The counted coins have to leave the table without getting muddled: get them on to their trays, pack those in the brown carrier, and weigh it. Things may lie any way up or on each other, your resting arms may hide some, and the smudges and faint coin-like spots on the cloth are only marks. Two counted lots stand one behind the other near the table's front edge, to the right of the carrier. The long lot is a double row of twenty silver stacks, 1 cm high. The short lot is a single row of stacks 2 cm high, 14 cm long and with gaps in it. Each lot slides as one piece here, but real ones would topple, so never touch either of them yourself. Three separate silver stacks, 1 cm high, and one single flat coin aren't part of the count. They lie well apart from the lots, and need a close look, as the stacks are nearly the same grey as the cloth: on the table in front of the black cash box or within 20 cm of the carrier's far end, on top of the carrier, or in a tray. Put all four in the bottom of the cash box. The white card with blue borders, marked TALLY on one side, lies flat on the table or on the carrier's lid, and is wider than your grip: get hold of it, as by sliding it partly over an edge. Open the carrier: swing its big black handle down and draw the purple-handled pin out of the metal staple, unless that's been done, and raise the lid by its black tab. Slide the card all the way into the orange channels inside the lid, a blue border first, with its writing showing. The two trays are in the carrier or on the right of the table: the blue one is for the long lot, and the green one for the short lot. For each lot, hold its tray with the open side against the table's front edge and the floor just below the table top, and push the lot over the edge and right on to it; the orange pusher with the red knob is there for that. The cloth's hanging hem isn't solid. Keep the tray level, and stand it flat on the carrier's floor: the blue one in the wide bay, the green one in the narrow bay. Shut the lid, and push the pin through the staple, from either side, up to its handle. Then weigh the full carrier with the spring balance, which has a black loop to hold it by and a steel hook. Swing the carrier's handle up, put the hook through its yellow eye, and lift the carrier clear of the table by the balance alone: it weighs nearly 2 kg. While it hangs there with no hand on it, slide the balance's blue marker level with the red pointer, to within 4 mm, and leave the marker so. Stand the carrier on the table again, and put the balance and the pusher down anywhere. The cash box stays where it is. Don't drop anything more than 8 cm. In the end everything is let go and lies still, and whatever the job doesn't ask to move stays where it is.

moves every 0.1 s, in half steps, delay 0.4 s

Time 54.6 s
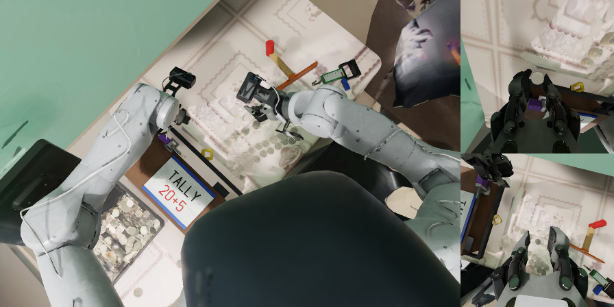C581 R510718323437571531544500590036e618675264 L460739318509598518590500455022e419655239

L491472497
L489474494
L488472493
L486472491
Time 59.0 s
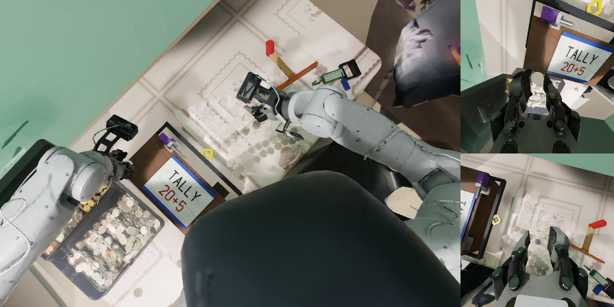C581 R510718323437571531544500590036e618675264 L429715276509598518590500456022e390633196

L487508472
L487508472
L487510472
L486510474
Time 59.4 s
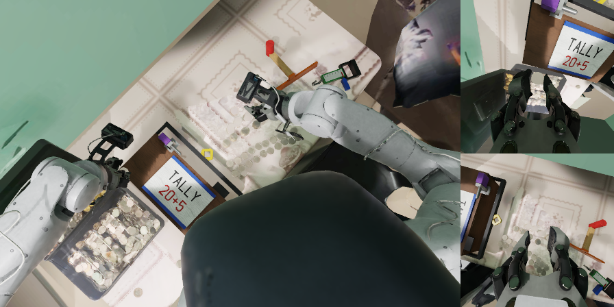C581 R510718323437571531544500590036e618675264 L426715271509598519590500456022e389632191

L488508474
L490510475
L492514476
L492518476
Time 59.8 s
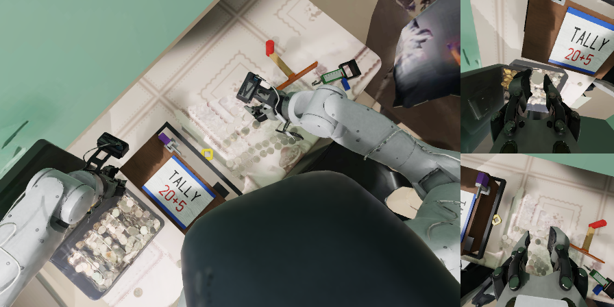C581 R510718323437571531544500590036e618675264 L423717266509598519590500456022e389631185

L492518476
L493518474
L493518474
L491518473
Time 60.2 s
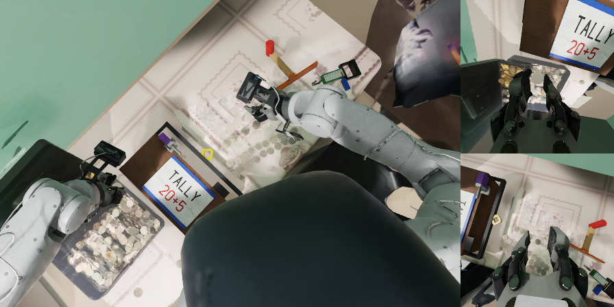C581 R510718323437571531544500590036e618675264 L421719262509598519590500456022e390630181

L492516476
L493518478
L495520479
L496522477
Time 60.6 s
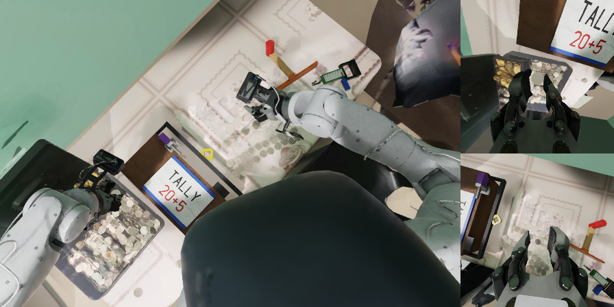C581 R510718323437571531544500590036e618675264 L420723257509598519590500456022e390629177

L496522477
L496522477
L496522477
L494524476
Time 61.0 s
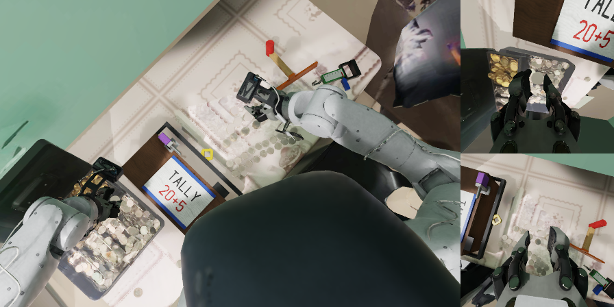C581 R510718323437571531544500590036e618675264 L418726253509598519590500456022e390628175

L493522478
L493522478
L495522479
L495524479
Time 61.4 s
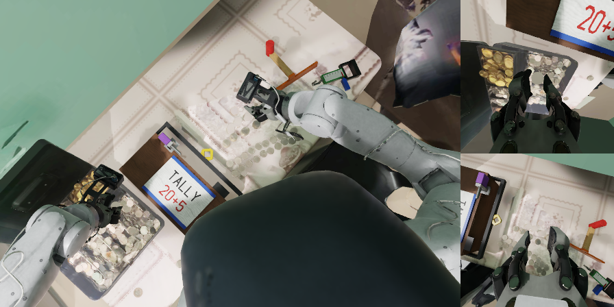C581 R510718323437571531544500590036e618675264 L417730249509598519589500455022e391628173

L493524478
L493524478
L493524478
L493524478
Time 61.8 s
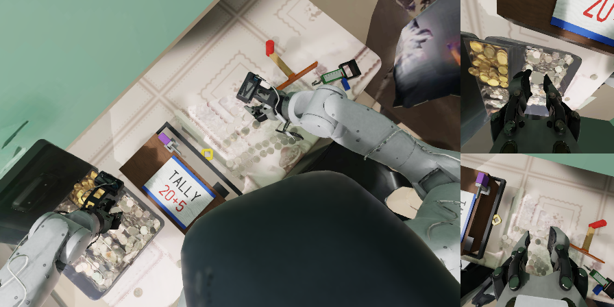C581 R510718323437571531544500590036e618675264 L416735245510598519589500455022e391628171

L493522478
L495524483
L496528488
L498530489
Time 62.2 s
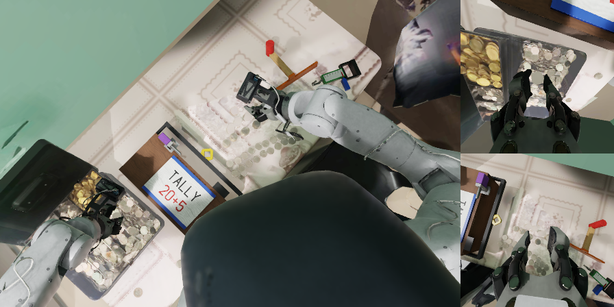C581 R510718323437571531544500590036e618675264 L415739241510598519589500455022e391628171

L498528489
L497526490
L498524493
L499522491
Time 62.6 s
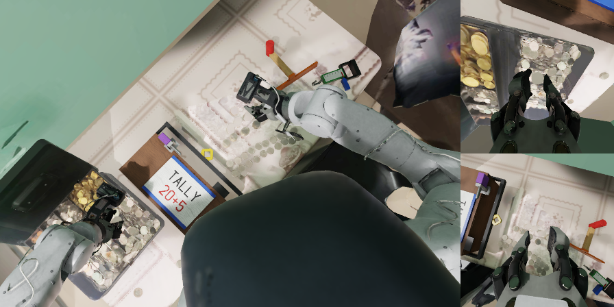C581 R510718323437571531544500590036e618675264 L414744239509598519590500456022e391629171

L500516494
L501514496
L502514501
L500516500
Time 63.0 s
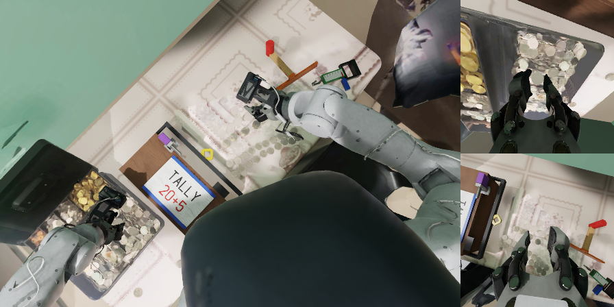C581 R510718323437571531544500590036e618675264 L414749237509598519590500456022e391630173

L500514500
L500512500
L500512500
L500512500
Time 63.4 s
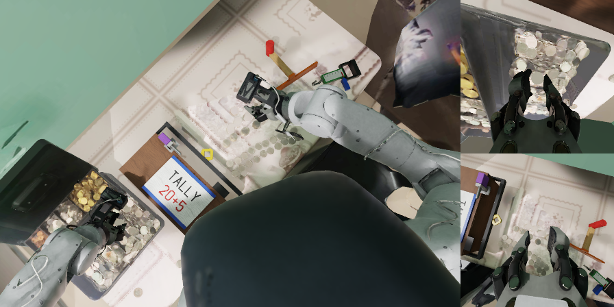C581 R510718323437571531544500590036e618675264 L414751236510598518590500456022e391631174

L500512500e501512498
L500512500e501512496
L501512498
L503512497
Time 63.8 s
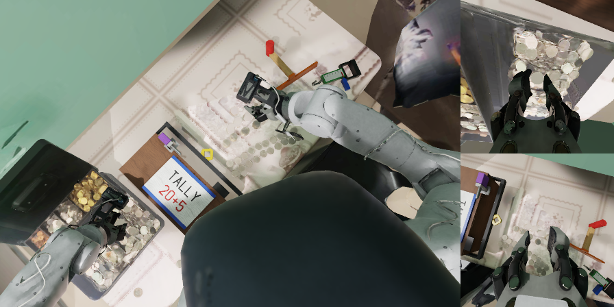C581 R510718323437571531544500590036e618675264 L414754236510598518590500456022e391633175

L502510501
L499510502
L500510500
L502510501
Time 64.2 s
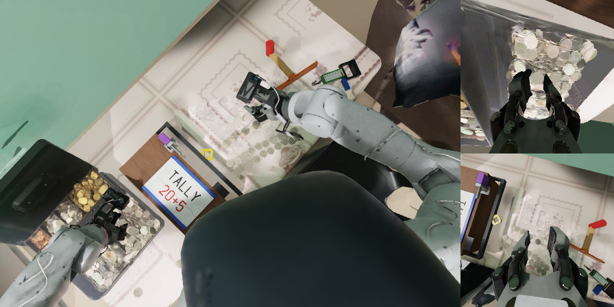C581 R510718323437571531544500590036e618675264 L414756236509598518590500456022e391634175

L502508501500500500521
L500504500500500500521
L500502500500500500519
L500500500500500500505
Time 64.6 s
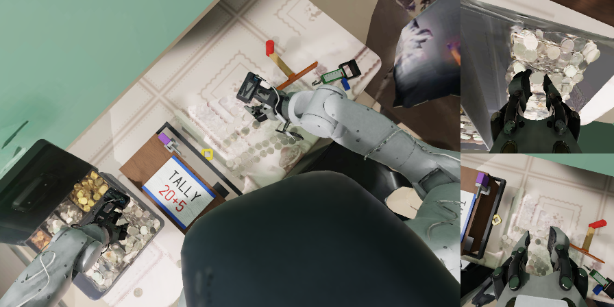C581 R510718323437571531544500590036e618675264 L414758236509598518590500456022e391636176

hold
hold
hold
hold
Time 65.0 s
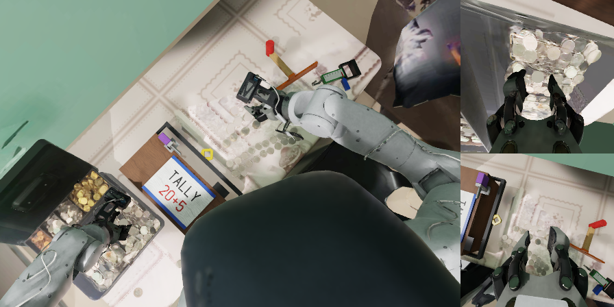C581 R510718323437571531544500590036e618675264 L414758236509598518590500456042e391636176

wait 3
L500488500
L503476499
L502470501
L501468503
L499468502
L499468502503498499500
L499468502
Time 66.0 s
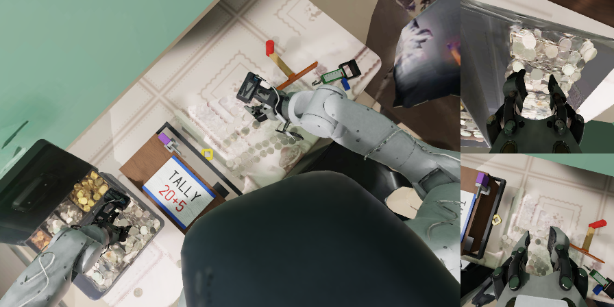C581 R510718323437571531544500590036e618675264 L414756236509598518590500455042e391634175

L499470502
L510476497504498499500
L519484490506496500500
L524488481505496498500
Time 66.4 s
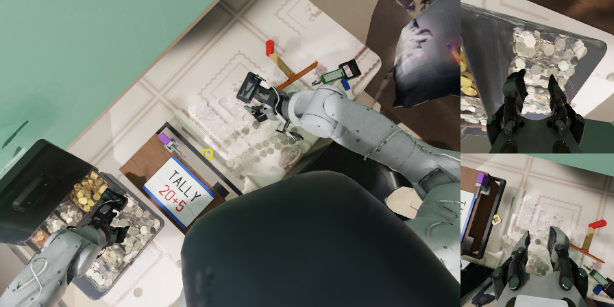C581 R510718323437571531544500590036e618675264 L414750235510598519590499456042e391631172

L525490479
L521490482504498499500
L523490483507496498500
L525490479505496498500
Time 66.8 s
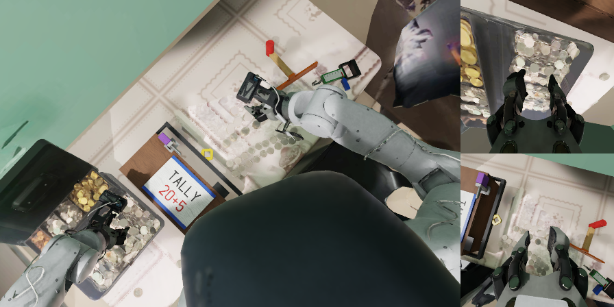C581 R510718323437571531544500590036e618675264 L417745235510597522591501458042e392627169

L520492482503496497500
L521494484503498497500
L521498482505496498500
L527500480505496498500
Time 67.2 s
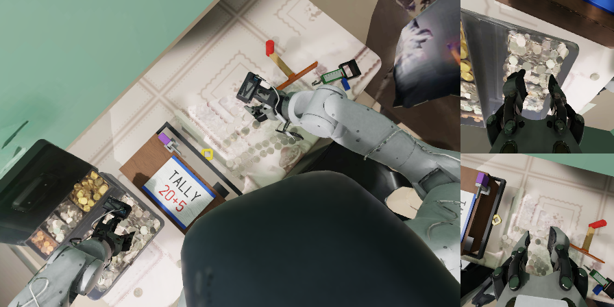C581 R510718323437571531544500590036e618675264 L421743232510596526592501460042e393625166

L525500477505496498500
L527500480505496498500
L525500477503496497500
L527500478503496497500
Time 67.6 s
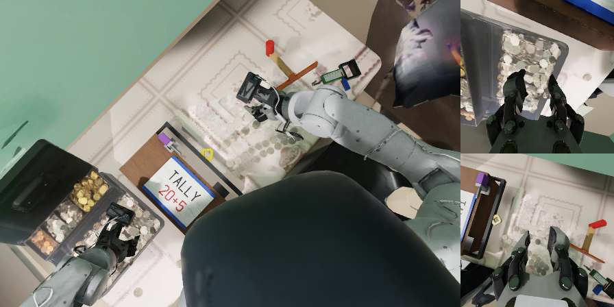C581 R510718323437571531544500590036e618675264 L425742229511595530592501462042e394623164

L525500479505496498500
L527500480505496498500
L525500479505496498500
L527500480505498498500
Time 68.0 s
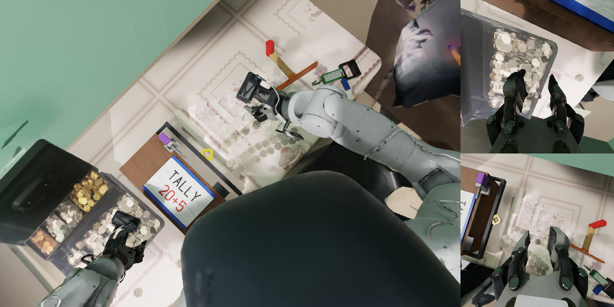C581 R510718323437571531544500590036e618675264 L430742225512593534594501465042e394622163

L525502477505496498500
L527502478503496497500
L529502479503496497500
L528500481505496498500
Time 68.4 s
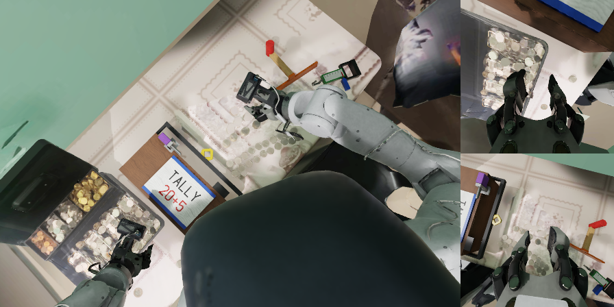C581 R510718323437571531544500590036e618675264 L435742222512591539594502467042e394621162

L529500479505498498500
L528504481504498495500
L528506481504496495500
L525508479505496498500
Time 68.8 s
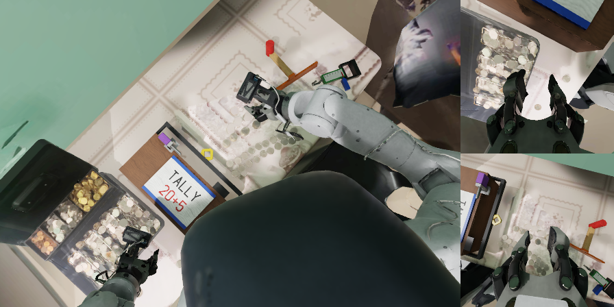C581 R510718323437571531544500590036e618675264 L440742219511590543595502470042e394622162

L527508478505498498500
L527510478503498497500
L527508480503496497500
L525508479505496498500
